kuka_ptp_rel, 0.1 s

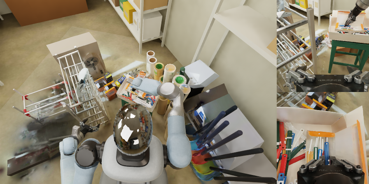R joints 32 88 -100 55 87 -34 -1, 699 43 475, 47 14 -87, 82 -43 37, 13. L joints 108 -79 -72 -137 -16 34 42, 299 322 580, 79 -23 -57, -28 -96 1, 104. Camera -172 -21 1708, 56 2 -83, 5 -100 1

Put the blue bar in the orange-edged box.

R: PTP_REL {A1 -0.04, A2 0.03, A3 0.00, A4 -0.01, A5 -0.01, A6 0.06, A7 0.09}
R: GRIP(26.5)
